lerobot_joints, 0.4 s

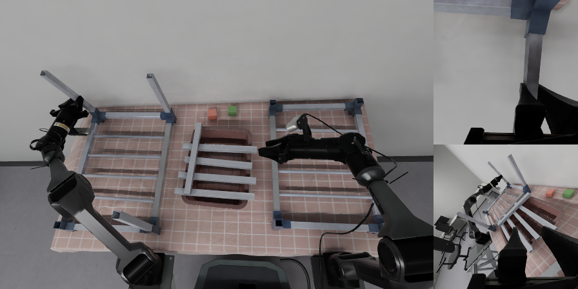R joints 5 86 -58 73 63 -63, 308 -81 257, 22 88 -42, 66 -45 -61, 49. L joints 46 141 -115 82 -49 107, 572 607 178, 98 -11 -16, 10 99 -6, 20. Camera 5 -2 941, 42 9 -90, 0 -100 -9
{"right_j1.pos": 5.4, "right_j2.pos": 85.5, "right_j3.pos": -58.3, "right_j4.pos": 72.9, "right_j5.pos": 63.0, "right_j6.pos": -62.7, "right_grip.pos": 49, "left_j1.pos": 45.7, "left_j2.pos": 141.1, "left_j3.pos": -115.5, "left_j4.pos": 82.4, "left_j5.pos": -49.4, "left_j6.pos": 106.9, "left_grip.pos": 20}

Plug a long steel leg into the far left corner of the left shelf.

{"right_j1.pos": 5.4, "right_j2.pos": 85.5, "right_j3.pos": -58.3, "right_j4.pos": 72.9, "right_j5.pos": 63.0, "right_j6.pos": -62.7, "right_grip.pos": 50, "left_j1.pos": 43.4, "left_j2.pos": 140.4, "left_j3.pos": -116.1, "left_j4.pos": 88.4, "left_j5.pos": -44.2, "left_j6.pos": 104.8, "left_grip.pos": 0}
